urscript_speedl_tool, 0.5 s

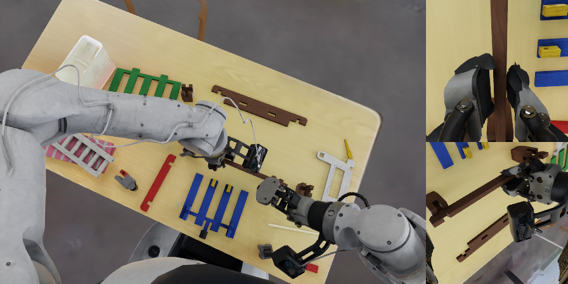R 132 677 27, -60 76 25, -62 -64 45, 120. L 29 838 150, 21 97 -11, -39 -2 -92, 11. Camera 920, 0 97 24, 100 0 0

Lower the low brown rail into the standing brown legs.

speedl(in_tool([0.000, 0.000, 0.000, 0.00, 0.00, 0.00]), a=5) # right
rq_move(0) # right
speedl(in_tool([-0.002, 0.000, 0.010, 0.00, 0.00, 0.00]), a=5) # left
rq_move(255) # left
